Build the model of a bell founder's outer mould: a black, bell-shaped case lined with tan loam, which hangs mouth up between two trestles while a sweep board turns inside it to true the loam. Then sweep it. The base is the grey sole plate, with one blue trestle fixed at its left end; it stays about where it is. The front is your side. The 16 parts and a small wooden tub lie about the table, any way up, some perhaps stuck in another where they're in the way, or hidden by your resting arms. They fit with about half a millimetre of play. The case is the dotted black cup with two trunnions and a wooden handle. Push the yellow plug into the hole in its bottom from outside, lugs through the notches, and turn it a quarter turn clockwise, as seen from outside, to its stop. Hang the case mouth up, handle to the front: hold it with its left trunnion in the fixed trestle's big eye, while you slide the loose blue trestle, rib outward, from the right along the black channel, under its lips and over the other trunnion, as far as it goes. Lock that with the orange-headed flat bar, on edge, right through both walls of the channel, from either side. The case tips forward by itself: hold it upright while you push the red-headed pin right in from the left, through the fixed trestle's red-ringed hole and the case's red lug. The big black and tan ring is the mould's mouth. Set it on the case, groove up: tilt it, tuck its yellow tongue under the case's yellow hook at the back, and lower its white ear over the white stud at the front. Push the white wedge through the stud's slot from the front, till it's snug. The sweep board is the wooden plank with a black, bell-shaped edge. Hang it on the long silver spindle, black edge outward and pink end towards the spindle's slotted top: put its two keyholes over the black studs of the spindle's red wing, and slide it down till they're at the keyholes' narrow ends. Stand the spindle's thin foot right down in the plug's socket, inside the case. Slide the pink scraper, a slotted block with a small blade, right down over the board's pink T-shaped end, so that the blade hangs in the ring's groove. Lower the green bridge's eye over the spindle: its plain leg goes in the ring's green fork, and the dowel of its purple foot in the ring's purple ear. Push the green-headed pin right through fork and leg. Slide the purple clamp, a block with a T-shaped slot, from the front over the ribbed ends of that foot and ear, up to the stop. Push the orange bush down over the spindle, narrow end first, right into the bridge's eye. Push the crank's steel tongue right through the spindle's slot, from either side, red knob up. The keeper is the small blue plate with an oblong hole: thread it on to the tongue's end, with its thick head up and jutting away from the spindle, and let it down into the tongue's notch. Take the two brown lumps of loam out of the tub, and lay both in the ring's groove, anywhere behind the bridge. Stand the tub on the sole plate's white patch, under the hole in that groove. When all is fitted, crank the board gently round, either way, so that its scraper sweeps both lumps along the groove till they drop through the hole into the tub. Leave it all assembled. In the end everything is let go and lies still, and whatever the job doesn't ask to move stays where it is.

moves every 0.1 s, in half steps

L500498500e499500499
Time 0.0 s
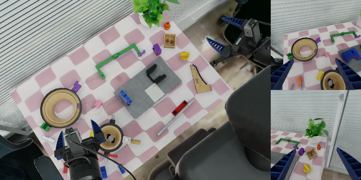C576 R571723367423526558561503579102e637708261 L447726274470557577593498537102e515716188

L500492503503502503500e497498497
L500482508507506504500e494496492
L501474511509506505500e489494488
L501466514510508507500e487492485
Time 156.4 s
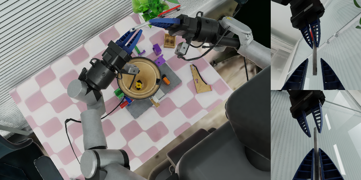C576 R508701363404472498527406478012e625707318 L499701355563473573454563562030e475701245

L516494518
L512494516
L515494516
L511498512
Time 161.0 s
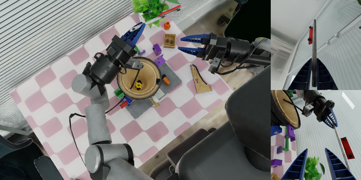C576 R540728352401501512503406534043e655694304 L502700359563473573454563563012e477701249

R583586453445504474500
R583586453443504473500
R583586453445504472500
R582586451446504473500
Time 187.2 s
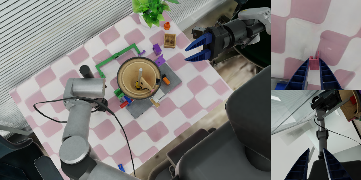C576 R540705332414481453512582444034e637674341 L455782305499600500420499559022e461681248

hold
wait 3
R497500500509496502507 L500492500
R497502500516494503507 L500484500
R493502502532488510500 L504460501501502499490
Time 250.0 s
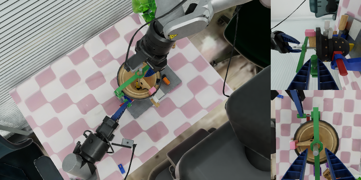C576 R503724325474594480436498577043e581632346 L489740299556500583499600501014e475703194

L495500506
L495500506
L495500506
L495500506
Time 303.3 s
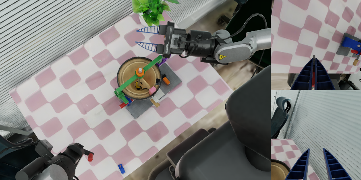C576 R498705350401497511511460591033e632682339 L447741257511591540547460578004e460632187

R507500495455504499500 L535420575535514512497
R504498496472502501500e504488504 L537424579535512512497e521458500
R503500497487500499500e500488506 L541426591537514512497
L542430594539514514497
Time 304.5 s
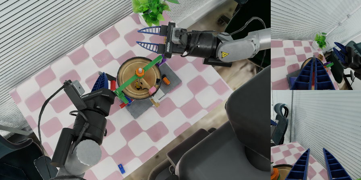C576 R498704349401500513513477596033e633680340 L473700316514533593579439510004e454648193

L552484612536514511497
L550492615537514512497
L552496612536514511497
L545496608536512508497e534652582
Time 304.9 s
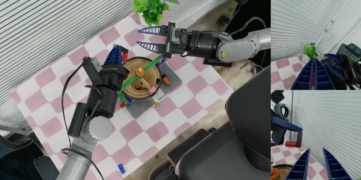C576 R498704349401500513512477596033e633680340 L483698340522509597584448486004e453674208

L534496579526508504497
L517502556516504503497
L506498527509502502497
L496498507
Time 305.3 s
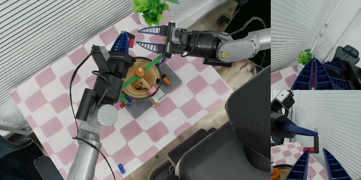C576 R498704349401500513512477596033e633680340 L487698349526500597585452477004e460692216

L496500502
hold
hold
hold
R485498502503504500500
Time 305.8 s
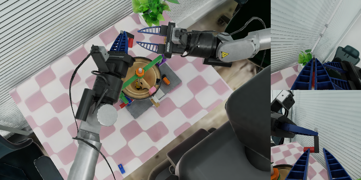C576 R498704349401500513513476596033e632681340 L487698349525500597585452478004e460692216

R469496504507508501500
R469496502503506503500
R478502504
R481502507
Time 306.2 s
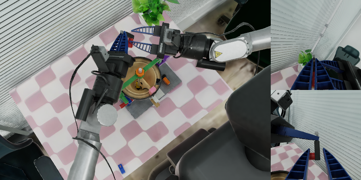C576 R492704349401498516516475595033e627683341 L487698349525500597585452478004e460692216

R482502508
R486502506
R490504505
R496504502501500499467
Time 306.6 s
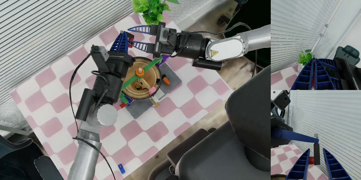C576 R490703350401498516516475595026e624683341 L487698349525500597585452478004e460692216

R500504503501500499467
R502504504500500500481
R501504501500500500487
R501504501501500499487
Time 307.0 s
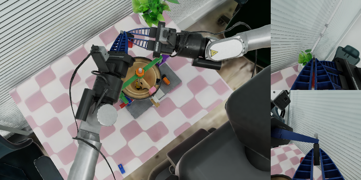C576 R489703350401498516516474595014e624683341 L487698349525500597585452478004e460692216

R501504501501500499487
R501504501
R501504501
R501504501
R501504501
R501504501
R501504501
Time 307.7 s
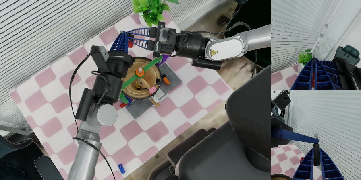C576 R489703350401498516516474595014e624683341 L487698349525500597585452478004e460692216

R501504501
hold
hold
L500498500500500500514
L500498500500500500514
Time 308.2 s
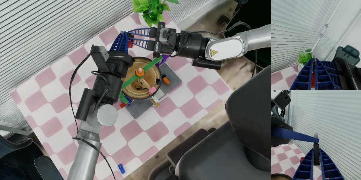C576 R490704350401499516516474595014e624683341 L487698349525500597585452478011e460692216

L500498500500500500510
R500494500
R500494500
R500494500
R499494499
R499494499 L497502489
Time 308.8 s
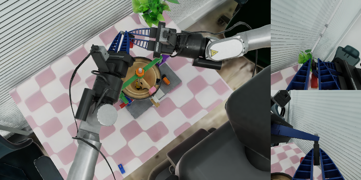C576 R490704350401499516516474595014e625683341 L487698349525500597585452478016e460692215

R499496499 L495502479
R499496499 L488502460
R499496499 L486502447
R499496499 L488504465
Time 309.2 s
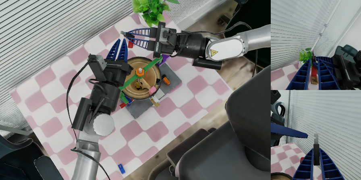C576 R490704350401499516516474595014e625683341 L485698341526500597585452477016e462694208

R499496499 L494504489
hold
hold
hold
hold
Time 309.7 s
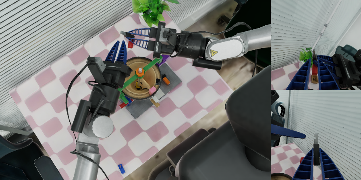C576 R490704350401499516516474595014e625683342 L485698341525500597585452478016e463695206

R504494493489500501490 L499500483501494490518
R509488484482498500490 L500500465500490482518
R521478465467494500490 L502504432500482465510
R529472450452492500490 L501502406499474450500
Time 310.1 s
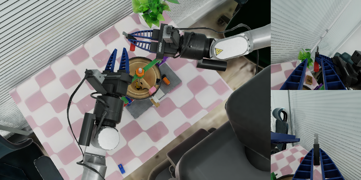C576 R492701345401502514514494599014e627680342 L485697331514495599576436486033e467695196

R531472442446492500490 L503508389497472444500
R532476440446490500490 L503508387499472442500
R534488442442490499490 L500518392499470442500
R534496444441492500490 L499530397499468442500e635506398
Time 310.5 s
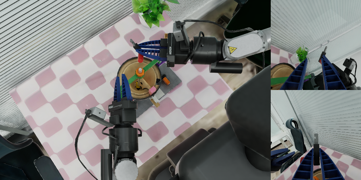C576 R498697333400506506508536593014e634676341 L485699309492494599545411498033e487696174

R534502444441492500490 L498546404500468441500
R534506444439490499490 L497558411499468442500
R531516447439490499490 L493564413497466444500e630464448
R530528452439492499490 L493564413499466442500
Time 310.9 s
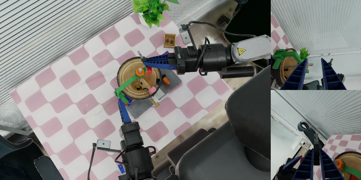C576 R505698321400506496501573569014e642681334 L484710291468502595504400504033e517694162

R529550456436492499490 L507564409500468441500e509426451
R525568463436492499490 L513568412499472442500
R524576470436494496490 L507562418500472443500
R524576468435494498490 L506566416497472444500
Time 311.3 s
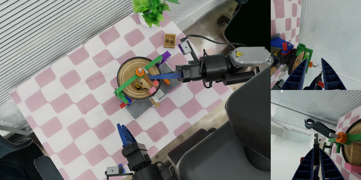C576 R510710312401502486498596529014e646695319 L485723274452519586461408499033e519681154

R514564478448496498490 L504570418497470444500
R505554491456498498490e490526472 L506572419499470442500e522452485
R497530503477498498490e487512499 L505582423499470442500
R493518507491498498490 L502588426499472445500
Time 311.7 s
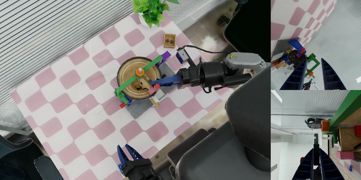C576 R510718311401500484499600504014e644700313 L485739258447541575427433486033e522672151

R495504506 L503588428499472445500
L505588429497472446500
L504588430499472445500
L502588429499472445500
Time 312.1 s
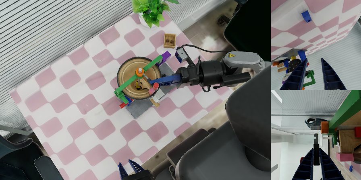C576 R510719311401499484499600504014e643700313 L487757243455562564411468468033e520669150

L499584432499474448500e474492498
L500582435499474448500
L498560452498480463500
L497538468499488477500
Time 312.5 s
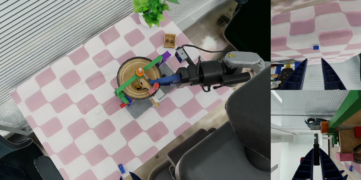C576 R510719311401500484499600503014e643700313 L487772232467575557412497453033e514668150

L499518486499494489500
L497506494
hold
hold
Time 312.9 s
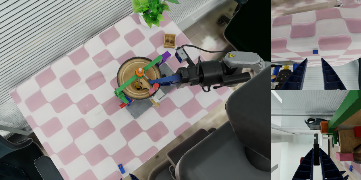C576 R510719311401499484499600503014e643700313 L487773230468577556413499451033e513668150

hold
R499498501
R497496503
R495498506
R495500509
R497502506
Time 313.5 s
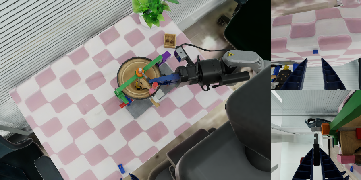C576 R509718312401499484499600503014e643700314 L487773230468577556413499451034e513668150

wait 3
R499500504
R496500507501500501490
R496500507
R496498507
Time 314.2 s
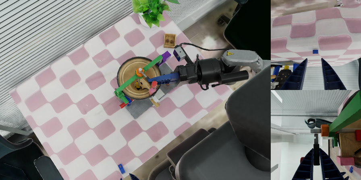C576 R508718313401499484499600504014e642701314 L487773230468577556413499451034e513668150

R495498506
R493498507
R493498507
R495498506
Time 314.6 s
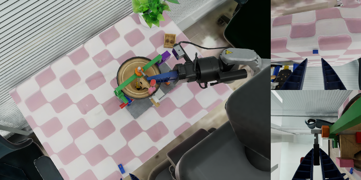C576 R507718314401499484498600504014e641701315 L487773230468577556413499451034e513668150

R493498507
R493500510
R495500509
R493500507
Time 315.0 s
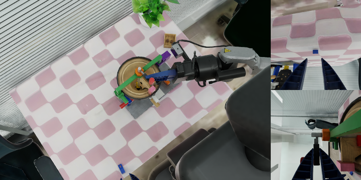C576 R506718316401499484498600504014e639701317 L487773230468577556413499451034e513668150

R492500509
R493500510
R495500509
R495500506
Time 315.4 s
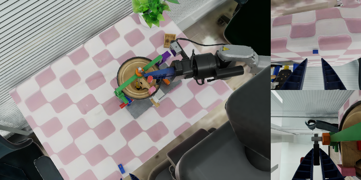C576 R505718318401499484498600504014e638701318 L487773230468577556413499451034e513668150

R495500506
R496500504
R497500503
hold
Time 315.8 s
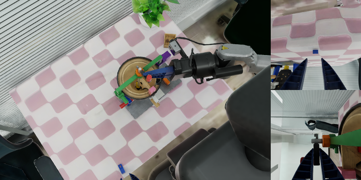C576 R504718318401499484498600504014e637701318 L487773230468577556413499451034e512668150

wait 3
L491516510500498500500
L483530522497496500500
L483532525
L488528522
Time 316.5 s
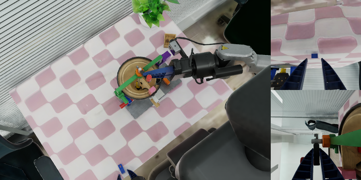C576 R504718318401499484498600504014e637701318 L484778234467577555413499450034e507674152

L491524513
L492518512
L496512507
L496508504
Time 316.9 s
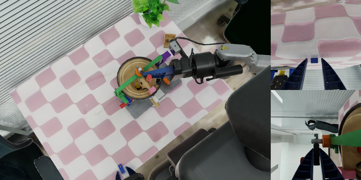C576 R504718318401499484498600504014e637701318 L483781237467577555413499450034e505678154

L499506501500498500467
L499504499500500500467
L500502497500500500481
L500502497500500500486
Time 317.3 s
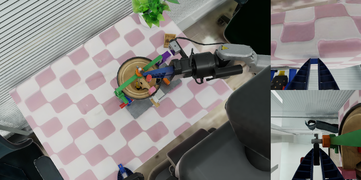C576 R504718318401499484498600504014e637701318 L483781237467577555413499450015e505678154

L500502497500498500486
L500502497500498500486
L500502497
L498502496
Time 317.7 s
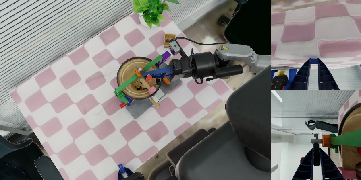C576 R504718318401499484498600504014e637701318 L483781237467577555414499450015e506678154

L498502496
L498502496
L500502497
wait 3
L500494497
L500486497
L493466502504506498490
L486450504511512499490
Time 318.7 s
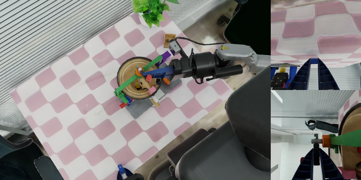C576 R504718318401499484498600504014e637701318 L482777237469576558412501452015e506675153

L469444510520520502490
L473464500516516501490
L462470495516518503490
L472472499514516502490
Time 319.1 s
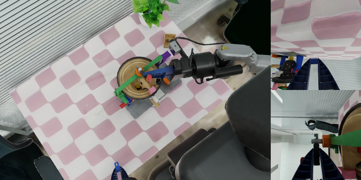C576 R504718318401499484498600504014e637701318 L478769239479567571406507466015e516674151

L450456501523524505490
L450442511534540504490
L449436532539546508490
L469440553536546508490
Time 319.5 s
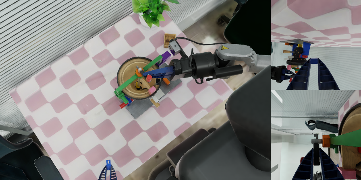C576 R504718318401499484498600504014e637701318 L471758243501548587400509496015e515684156

L491444570533550508490
L501448576532552513490
L505448580530554514490
L508448580528556514490
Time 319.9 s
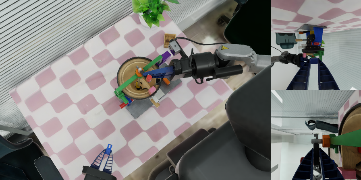C576 R504718318401499484498600504014e637701318 L472747257533530590406497535015e496693166

L508448580524556519490
L508448580522554520490
L508448577520554523490
L508450577518554527490
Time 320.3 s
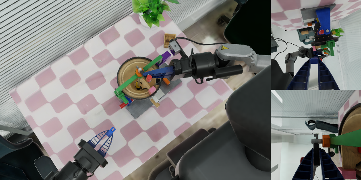C576 R504718318401499484498600504014e637701318 L474737273562525575429477567016e477697182

L510448579517554532490e422500607
L510448579516552533490e431490613
L508446580513550536490
L508448577512548540490
